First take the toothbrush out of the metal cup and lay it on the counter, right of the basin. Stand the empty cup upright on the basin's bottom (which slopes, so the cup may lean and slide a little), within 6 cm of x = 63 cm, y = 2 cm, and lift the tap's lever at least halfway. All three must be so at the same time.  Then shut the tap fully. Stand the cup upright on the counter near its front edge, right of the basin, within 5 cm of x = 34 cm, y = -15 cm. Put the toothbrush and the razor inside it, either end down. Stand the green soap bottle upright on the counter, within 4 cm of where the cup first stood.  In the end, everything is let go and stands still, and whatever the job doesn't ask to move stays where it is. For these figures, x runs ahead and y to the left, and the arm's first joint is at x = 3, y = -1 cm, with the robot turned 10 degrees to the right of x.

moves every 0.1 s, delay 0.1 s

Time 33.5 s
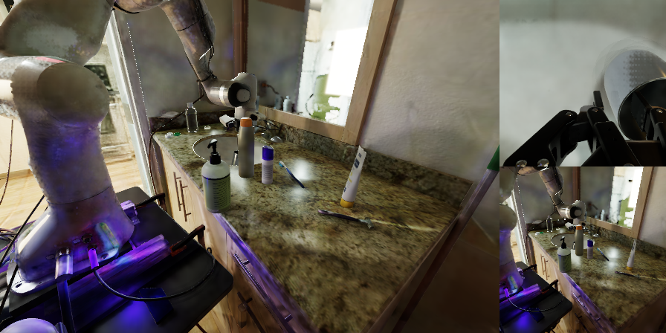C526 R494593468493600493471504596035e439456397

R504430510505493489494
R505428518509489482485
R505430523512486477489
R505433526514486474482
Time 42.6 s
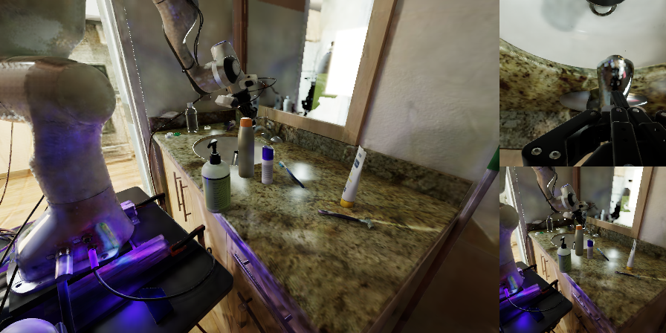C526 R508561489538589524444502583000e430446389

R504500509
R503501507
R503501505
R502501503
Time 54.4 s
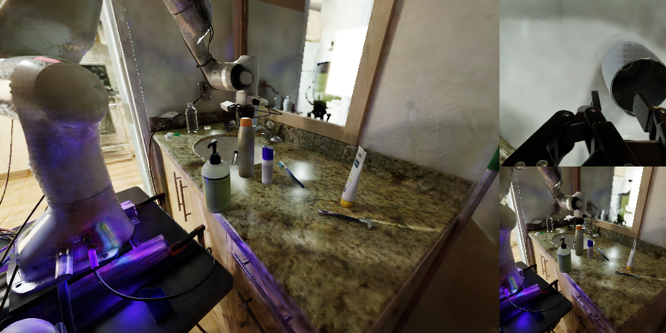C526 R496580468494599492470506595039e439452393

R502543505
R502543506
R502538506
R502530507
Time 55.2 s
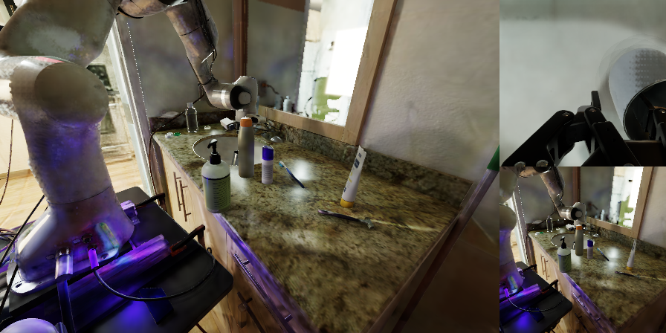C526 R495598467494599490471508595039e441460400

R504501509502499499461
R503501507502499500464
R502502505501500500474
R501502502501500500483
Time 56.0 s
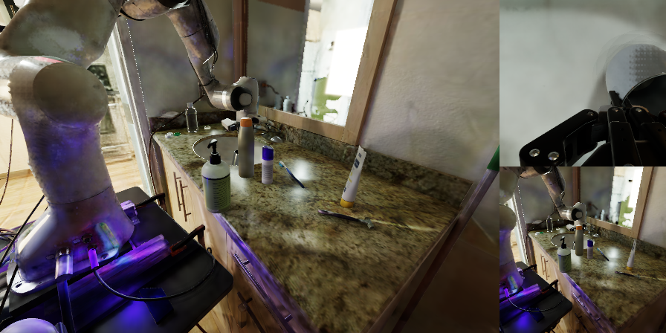C526 R496599469494600492471506595005e442460400

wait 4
R497491498
R496482497
R493468495
R491453493
R490450491
R488451488
R489464487
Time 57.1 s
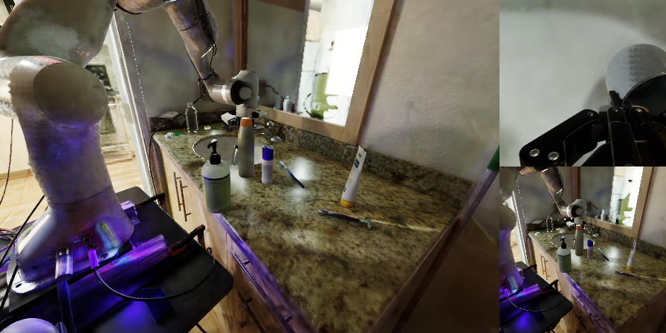C526 R496591471494600494471504595005e441457398

R490476486
R492485487497500499495
R494488487497500499495
R495488489497500499495
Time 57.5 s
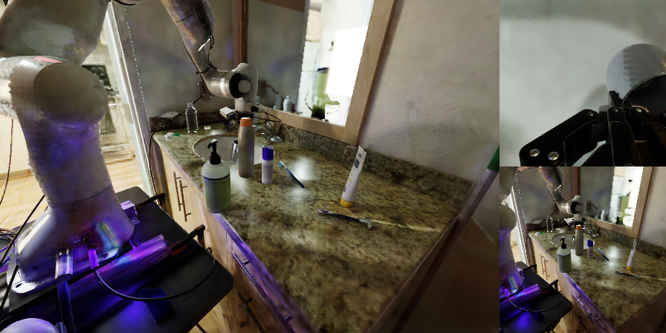C526 R495587470494600495470503595005e439454395

R496487490497500499495
R497488490497500499495
R498490492
R499494495
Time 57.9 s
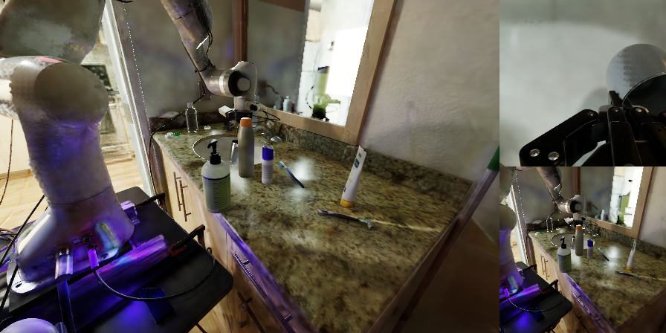C526 R494585468494600493469505595005e438453394

R500498497
hold
R501503501
R501503502
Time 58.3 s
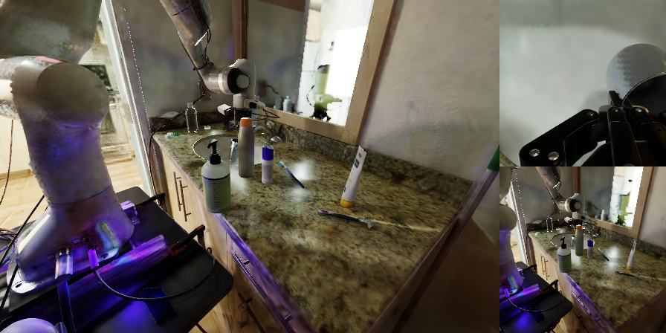C526 R493583467494599492470506595005e437451393

R502502502
R502502502
R502502502
R502502502
R502502502
R502502502
R494496498
R486489493
R470475482501498499495
R455460471
R442447461502497500495
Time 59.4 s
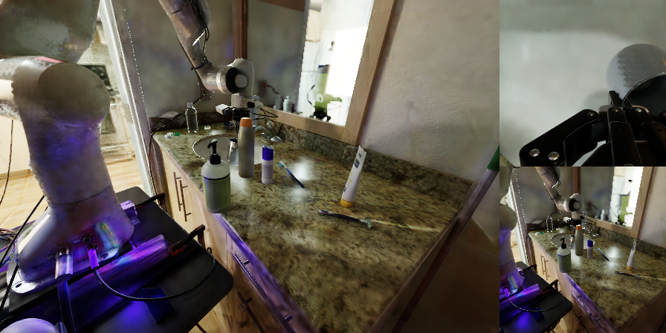C526 R490582466495599491470507595005e435449391

R435439453502496500495
R437437441502494500495
R441439432503492499495
R455446421504488499495
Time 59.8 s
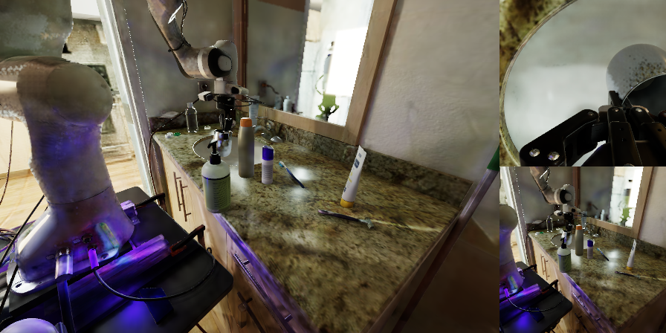C526 R475567456496599491465507593005e426438375

R466452414505485498495
R485463409505481498495
R500471407506478498495
R516481408507475498495
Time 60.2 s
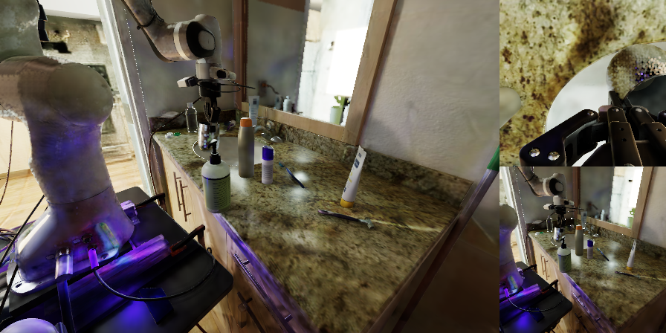C526 R467554434500600492453507588005e417432348

R525487412507474498495
R529492416507474498495
R531494421508473497495
R529495431508475497495
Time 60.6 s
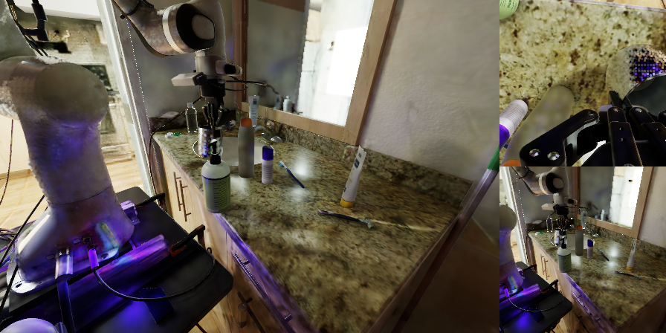C526 R476552408502600495434506575005e410433326

R526496440508477497495
R519502457507482497495
R514508470506486497495
R508516485505490497495
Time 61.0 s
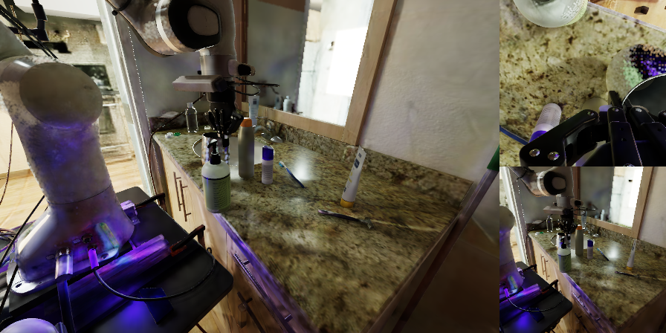C526 R485552389503600499421503561005e404437315

R505522493504493497495
R504524498504495497495
R505524499503496498495
R506517499502497498495
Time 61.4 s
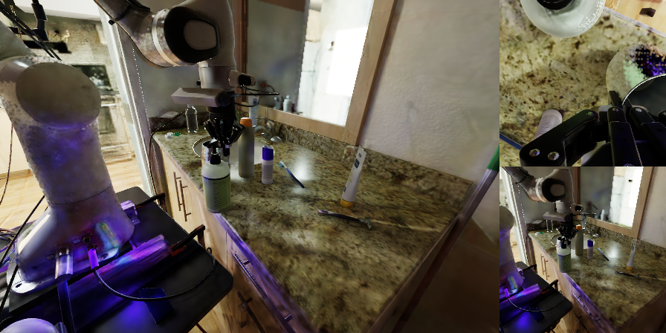C526 R485558386505600502418503557005e404438314

R507509498501497498495
R507503499501497498495
R507500499502498498495
R507499499502498498495
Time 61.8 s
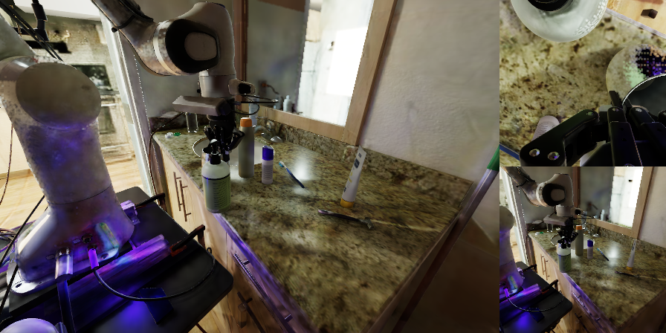C526 R485562386504600502417503556005e406436317

R507499499502498498495
R506499499502498498495
R503499499
hold
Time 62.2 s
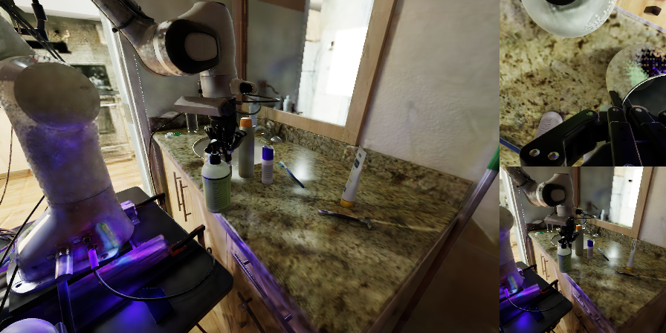C526 R486562386506600503417503555005e406436317

hold
hold
hold
hold
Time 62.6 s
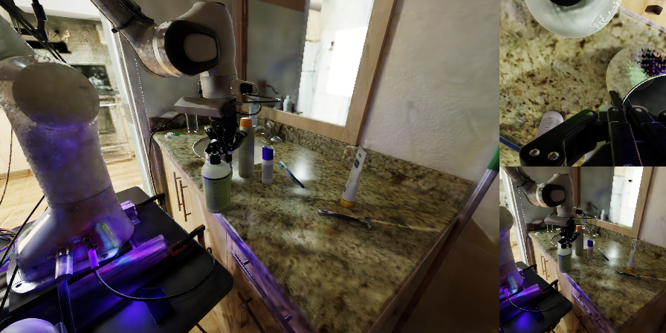C526 R486562386506600504416503555005e405436317

R499499501500500500530
R499499501500500500530
R499499501500500500529
R499499501500500500519
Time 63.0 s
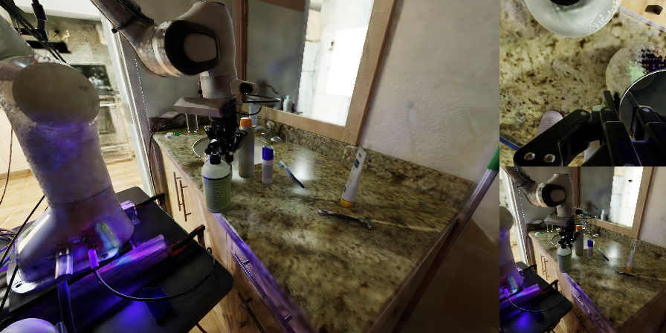C526 R486562386506600504416503554021e405436317

R499499500500500500510
hold
hold
hold
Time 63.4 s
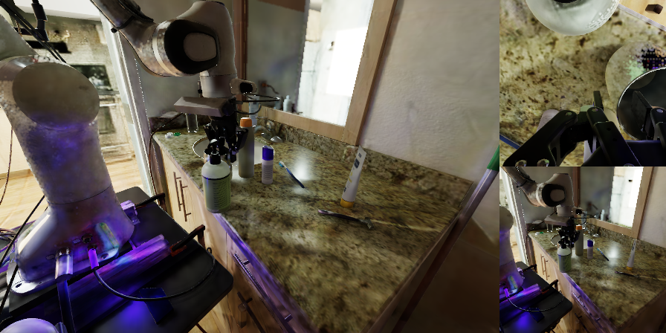C526 R486562386507600504416503554036e405436317

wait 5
R500490500
R500480500
R500461499
R501444498
R502431490500496502500
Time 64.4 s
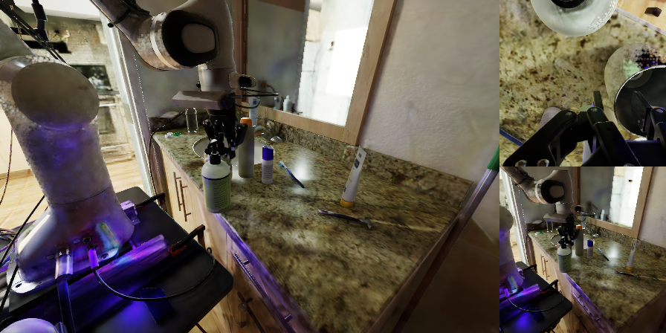C526 R486557385507600503416504554036e402438313

R502425482500491503500
R497434466500484504510
R492444453500479505510
R487464450500478505513
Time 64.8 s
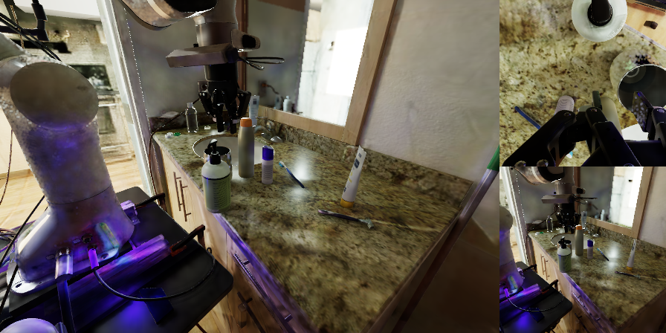C526 R487537378505600500411505545042e393445303

R485478450500479505505
R488489461500483503506
R491495471501487502500
R495499484501491501500
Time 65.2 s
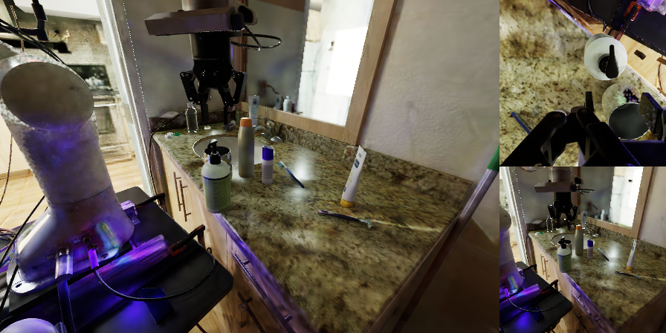C526 R483529363501600499404501529052e383454296

R498502493501495501500
R500503498500497501500
R501503500
R501503500e508500495
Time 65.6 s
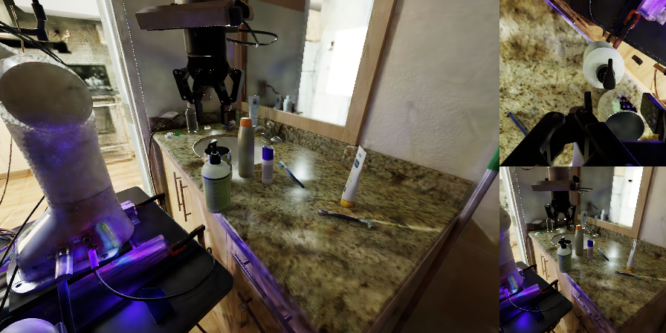C526 R481528360501600500403501525053e381458293

R502503500e508500495
R502502501
R501501503
R501500504
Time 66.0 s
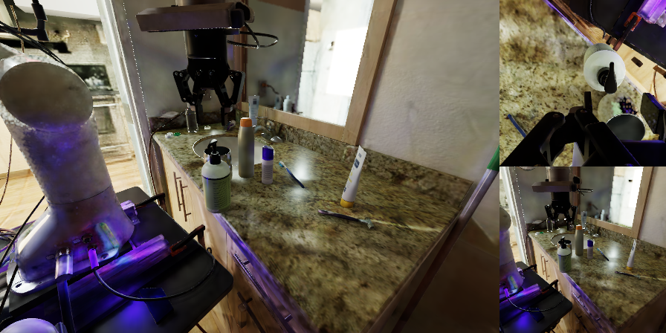C526 R481529359501600500403501524053e381458293

R501499503
R501498501
R502498500
R502498499
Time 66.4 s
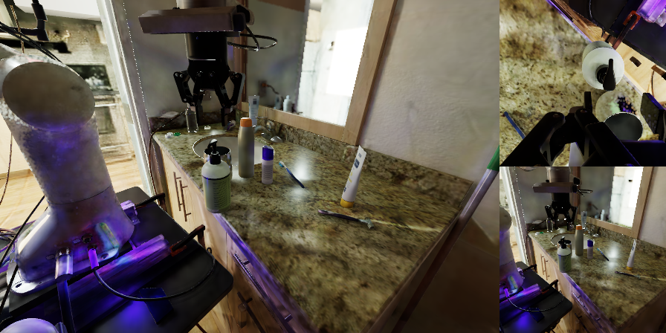C526 R481530360500600500402500522053e382458292

R501498499
hold
hold
hold
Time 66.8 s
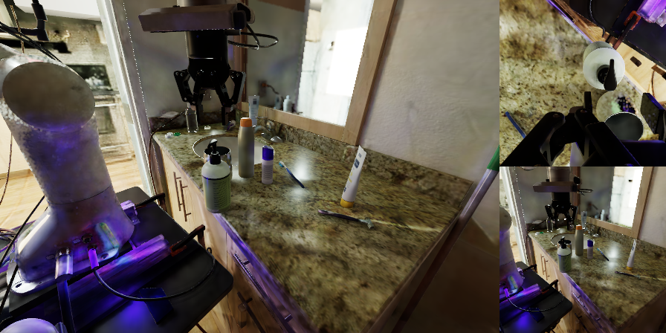C526 R482529360500600500403500522053e383458292

hold
hold
R500509500
R500517500500499500500
R500530500
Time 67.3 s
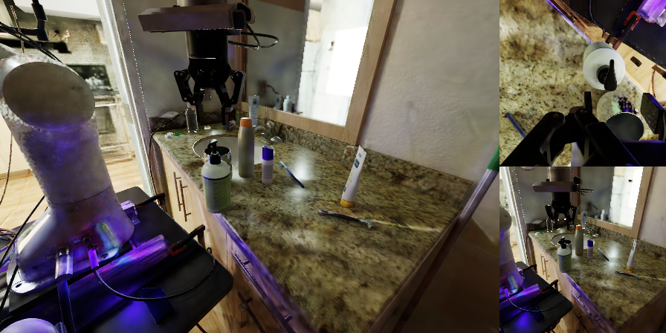C526 R482529360500600500403500523053e383458292

R500540502
R500543503
R500542504502498499500
R500536503
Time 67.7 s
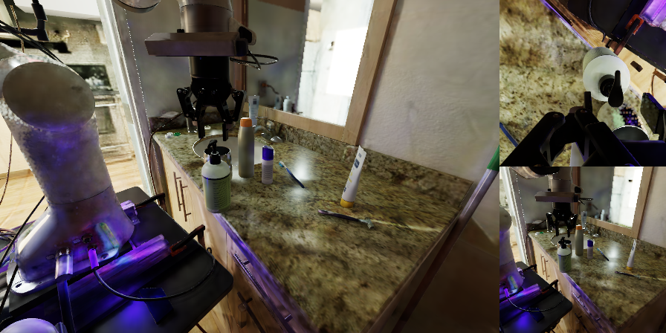C526 R482539359499600499402499522053e384457292

R500532503
R500527502
R500524502
R500518501
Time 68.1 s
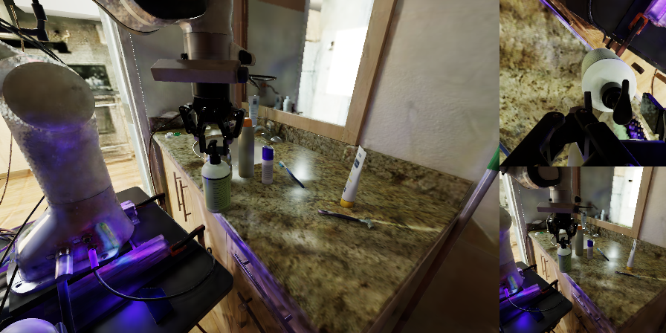C526 R482547360498600499402499521053e386455293

R501512500e498500501
R501508500e496501500
R501506501
R500505503502501498460
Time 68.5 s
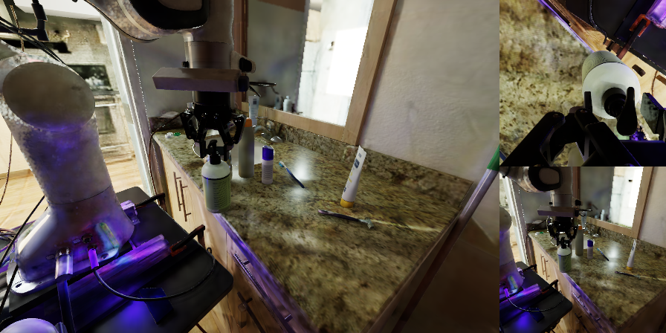C526 R482549359498600498402499521053e387455293

R500505503502500498460
R499504502501500498460
R499503500501500499460
R499502499501501499470
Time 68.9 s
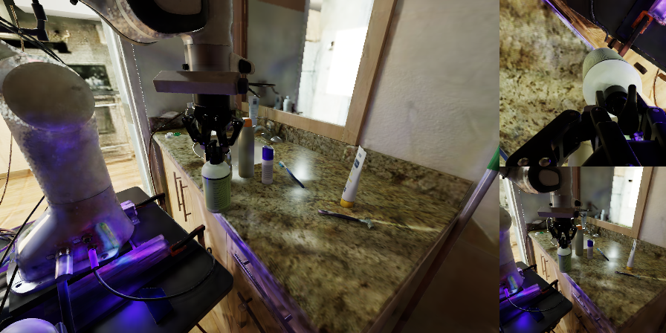C526 R482550360499600500402500521028e387455293

R499501499500501499474
R498501499500500500474
R498501499500500500474
R498501500
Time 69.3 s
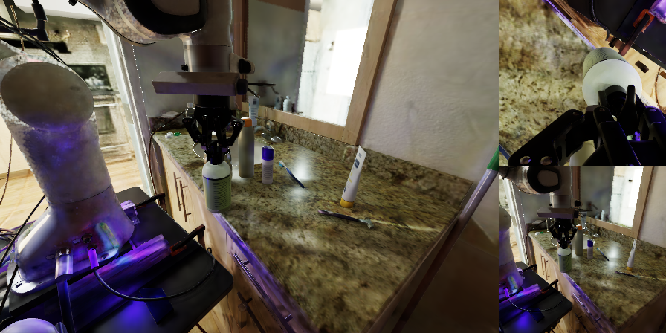C526 R482550360500600500402500521026e386455293

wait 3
R504493501
R508485501
R515473503
R522462504
R524458505
